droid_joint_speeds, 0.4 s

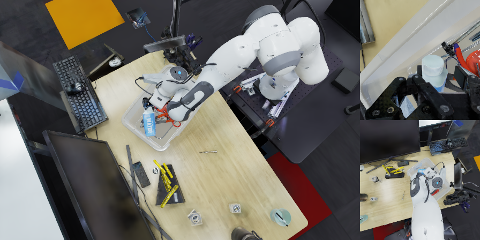R joints -15 31 -8 -121 50 177 -137, 572 -322 95, 39 -20 -90, -81 38 -44, 56. Camera 719 84 1252, -18 -22 -96, -77 64 0

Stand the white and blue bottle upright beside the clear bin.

[0.00, 0.00, 0.00, 0.00, 0.00, 0.00, 0.00, 0.36]
